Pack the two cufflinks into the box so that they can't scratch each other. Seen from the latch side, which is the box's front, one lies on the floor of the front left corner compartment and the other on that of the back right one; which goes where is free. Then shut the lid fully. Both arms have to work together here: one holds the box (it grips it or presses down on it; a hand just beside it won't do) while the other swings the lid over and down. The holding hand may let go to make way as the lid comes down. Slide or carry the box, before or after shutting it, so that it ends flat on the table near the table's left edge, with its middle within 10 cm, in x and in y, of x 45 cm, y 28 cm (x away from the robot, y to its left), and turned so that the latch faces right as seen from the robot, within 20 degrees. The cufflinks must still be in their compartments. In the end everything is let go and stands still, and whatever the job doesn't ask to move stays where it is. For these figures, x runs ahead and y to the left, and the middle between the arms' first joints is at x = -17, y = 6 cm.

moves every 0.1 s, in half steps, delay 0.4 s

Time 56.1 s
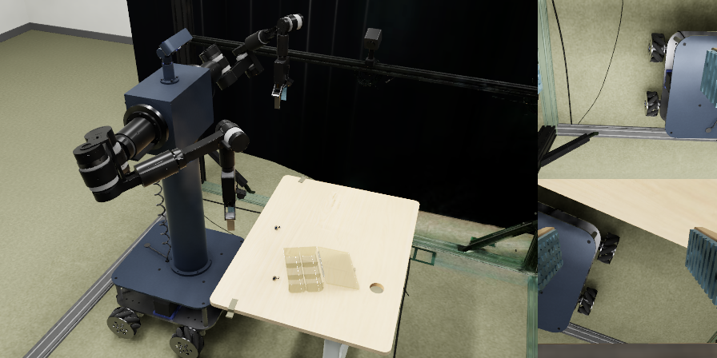C535 R475777579501600500511500401071 L514754753498600498468497405085

R571548596500468500494
R571548596500468500500
R568548599500468500494
R569548592501470502500
R557540581501474502500
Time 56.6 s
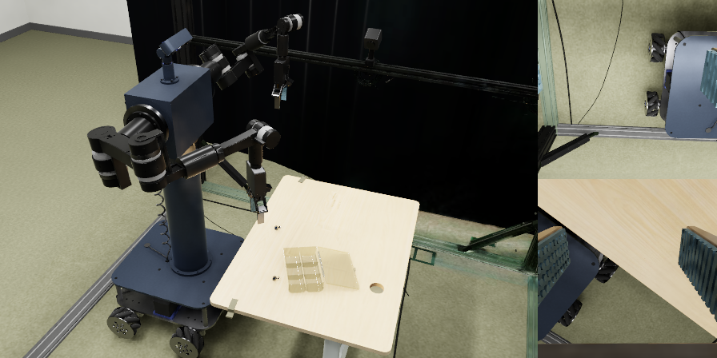C535 R496789603501600500539499408064 L514754753498600498468497405085

R547534570500478500500
R522518543500488500500
R500504513
R497500503
hold
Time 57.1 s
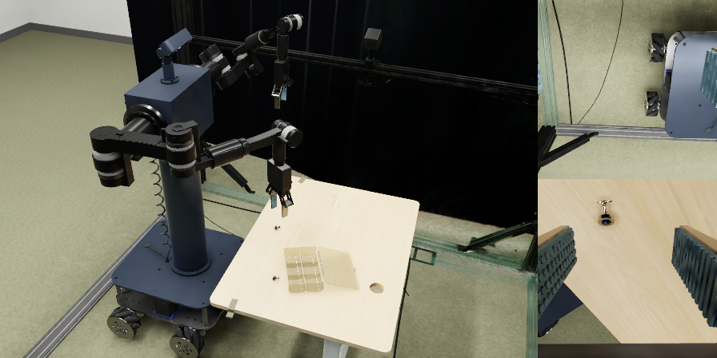C535 R514800624501600500561499421058 L514754753498600498468497405085

R497500503
R497502503
R498502501
R494512500500496500493
R491524499500496500493
